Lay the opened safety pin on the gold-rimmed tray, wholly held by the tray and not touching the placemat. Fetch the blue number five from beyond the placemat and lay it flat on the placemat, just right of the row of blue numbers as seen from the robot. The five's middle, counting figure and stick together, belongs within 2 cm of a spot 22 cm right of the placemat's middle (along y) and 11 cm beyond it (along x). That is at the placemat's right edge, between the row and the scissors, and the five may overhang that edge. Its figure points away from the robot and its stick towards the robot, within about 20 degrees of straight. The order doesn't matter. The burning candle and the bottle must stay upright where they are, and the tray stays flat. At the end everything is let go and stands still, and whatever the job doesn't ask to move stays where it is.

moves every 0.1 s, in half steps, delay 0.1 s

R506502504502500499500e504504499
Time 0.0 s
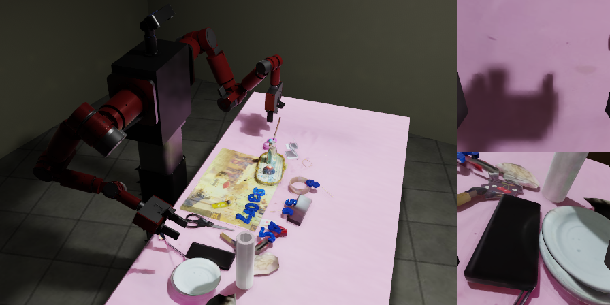C534 R466790565588536468476474406078e342759612 L559792761498600499466499406078e518769780

R523510517509500497500e516516498
R547518536521500494500e533534496
R570522557529498491500e549548495
R591520579535494491500e565556491
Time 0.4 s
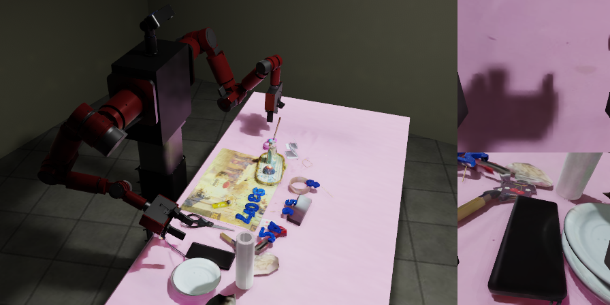C534 R475794572589538473476489404078e349765611 L559792761498600499466499406078e518769780

R608520603540490494500e583564488
R624510629540484494500e601564486
R629502653541478496500e615560483
R626490673537472501500e629552480
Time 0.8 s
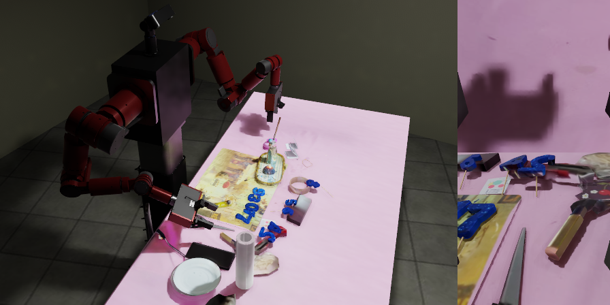C534 R500799600591541496487521403078e369777608 L559792761498600499466499406078e518769780

R613484684528466507500e641542478
R597478688519464510500e645526478
R574482682507462514500e650512479
R552484664497462516500e645496478
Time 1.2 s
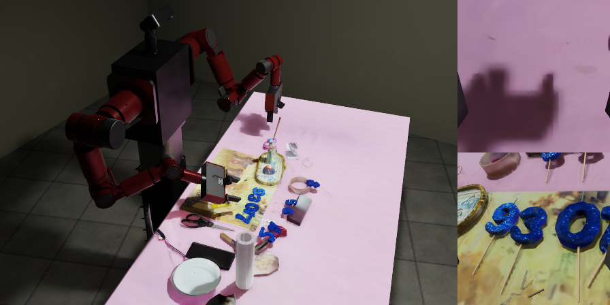C534 R519798641583549527509536407078e399783604 L559792761498600499466499406078e518769780

R535494634487466517500e642480480
R524504604478472517500e632468483
R517512570471478515500e620458485
R514514538467482514500e607452488
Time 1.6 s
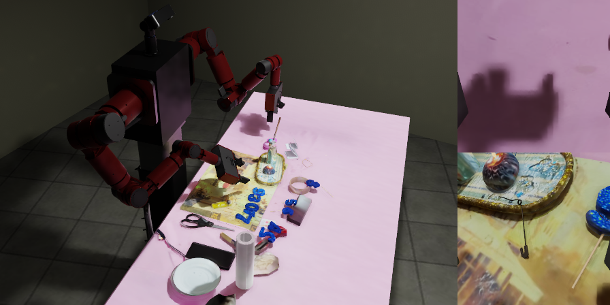C534 R523801664566566535524526406078e426778601 L559792761498600499466499406078e518769780

R513514512466488511500e591452492
R515510494469494507500e573454494
R515508484472498506500e558460496
R513502484480500503500e542468497
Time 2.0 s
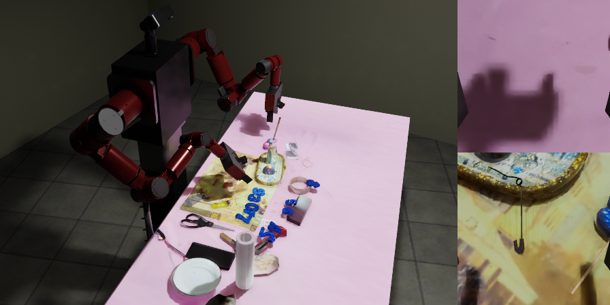C534 R525805664558578521528505404078e442770599 L559792761498600499466499406078e518769780

R509498490489500500500e523482498
R503498497e508494499
hold
hold
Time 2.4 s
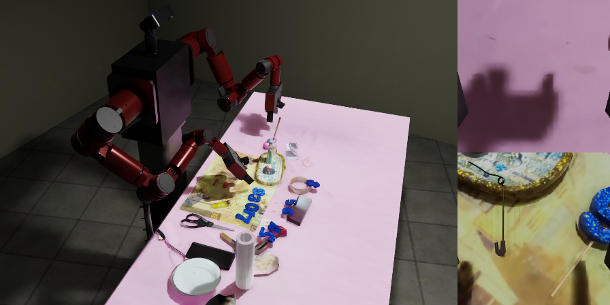C534 R526805663558579517528500404078e447767599 L559792761498600499466499406078e518769780

hold
hold
R505502509500500500460
R512506515500500500460
R513506517500502500460
